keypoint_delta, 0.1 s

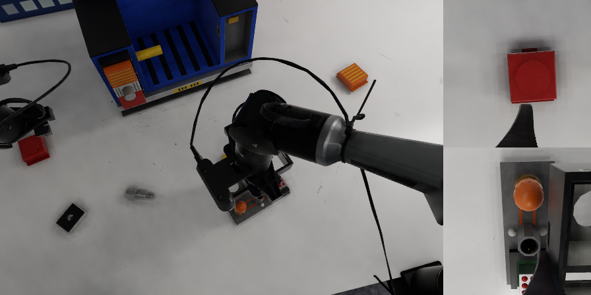R 49 607 187, 1 100 -1, -51 1 86, 52. L -357 589 260, -9 97 22, 94 1 35, 66. Camera 683, 0 93 37, 100 0 0

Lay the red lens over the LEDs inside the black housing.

R500500500494500510506500490 L490505499498500505492499495
